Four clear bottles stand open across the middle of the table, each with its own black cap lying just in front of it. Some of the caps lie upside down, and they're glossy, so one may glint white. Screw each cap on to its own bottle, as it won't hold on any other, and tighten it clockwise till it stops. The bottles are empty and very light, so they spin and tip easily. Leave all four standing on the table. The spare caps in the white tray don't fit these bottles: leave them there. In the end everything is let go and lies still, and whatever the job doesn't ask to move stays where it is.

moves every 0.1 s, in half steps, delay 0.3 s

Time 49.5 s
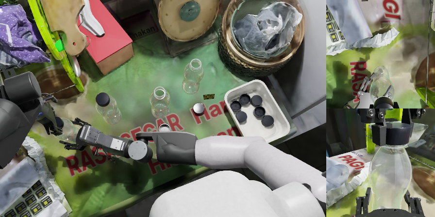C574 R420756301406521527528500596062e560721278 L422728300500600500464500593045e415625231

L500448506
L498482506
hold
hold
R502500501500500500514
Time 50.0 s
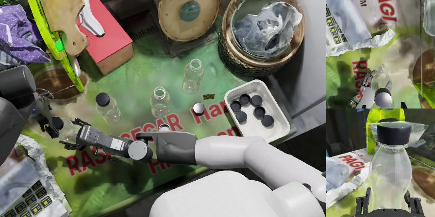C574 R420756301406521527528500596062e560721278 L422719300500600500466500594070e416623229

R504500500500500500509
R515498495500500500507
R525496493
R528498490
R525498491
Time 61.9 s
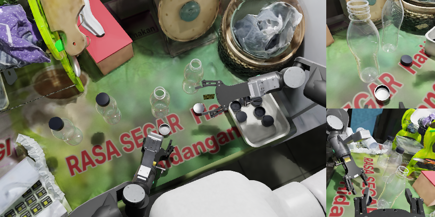C574 R526724317404521480475473593070e638671281 L498766298525562575595500468062e417700209

L510522534
L507520531
L503510519502500501460
L500502506502500501460
L499498502502500501460
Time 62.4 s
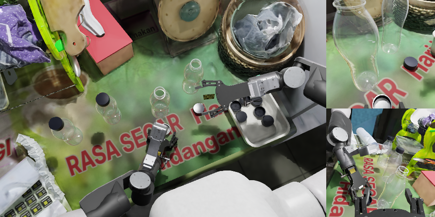C574 R526724317404521480475473593070e638671281 L501773306525562574595499468062e422705215

L499500502499500502462
L500500500499500502462
L499498502500500500462
L503460499502500496490
L505420498502498490490
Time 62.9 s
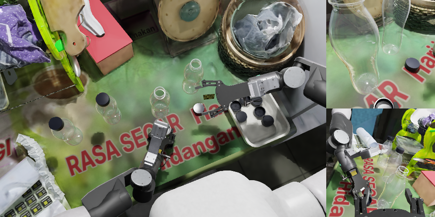C574 R526724317404521480475473593070e638671281 L501774308525562575595500469039e423705216

L509408499506496481490e483488467
L512416498506494474490e488494460
L515434491504492469490
L516438494506494466490
L515446495506494466490
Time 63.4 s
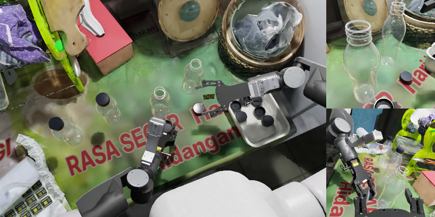C574 R526724317404521480475473593070e638671281 L503760308529557577595491470039e420703213

L511450500506494466490
L513454501504496465490
L509458504506496466490
L508460506506496464490
L508466508504496465490e510512476
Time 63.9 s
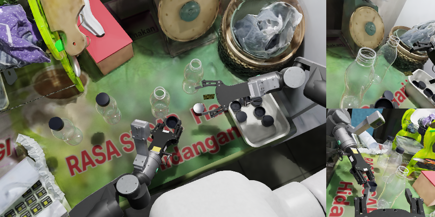C574 R526724317404521480475473593070e638671281 L508744307541541581589462474039e419702206

L505472509503496467490e514516478
L505474509504494465490
L505478509502496464490
L507482509502496464490
L506484511504496465490
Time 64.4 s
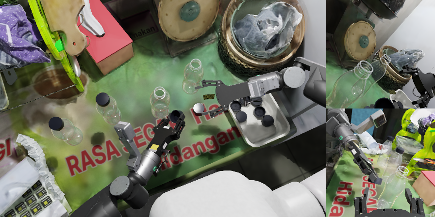C574 R526724317404521480475473593070e638671281 L510734309549521585573437474039e420704201

L507486509502498464490
L504490510502496464490
L504492510502496464490
L508496508500498463490
L505496509502498464490e538530487
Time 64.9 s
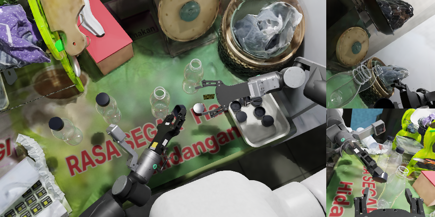C574 R526724317404521480475473593070e638671281 L512728312551501586548417473039e424708199

L503500508502498464490e540530486
L504504506500500463490
L506504507502500464490
L506504507502500464490
L507508505500502463490
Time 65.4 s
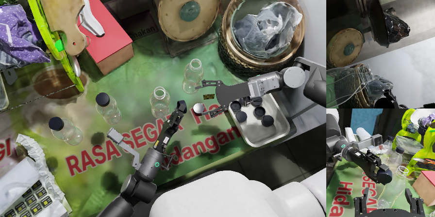C574 R526724317404521480475473593070e638671281 L513725314546482587517406471039e433715198

L505508504502502464490
L503508503500502480490
L501506503
Le507504494
Le508504492
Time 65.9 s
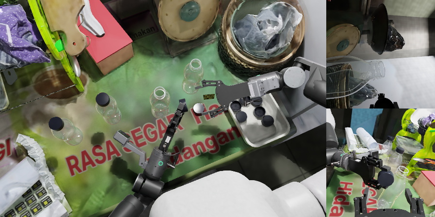C574 R526724317404521480475473593070e638671281 L514726315539466585487406468039e441720198

hold
hold
hold
R490502498500500500491
R480504496500500500491
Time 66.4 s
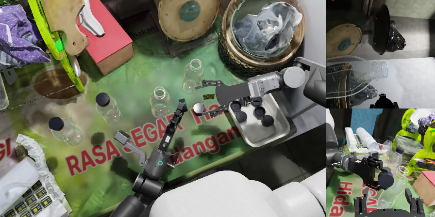C574 R526724317404521480475473593070e638671281 L514726315539466586486406469039e443721197

R476502495499500502494
R478500495
R482502497
R486500496
R488500497
R486502498
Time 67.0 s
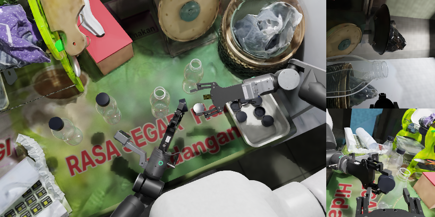C574 R522725316404521480475473593062e637674281 L514726315539466586486406469039e443721197

R486502498
R486500496
R488500497
R490500498
R490500498
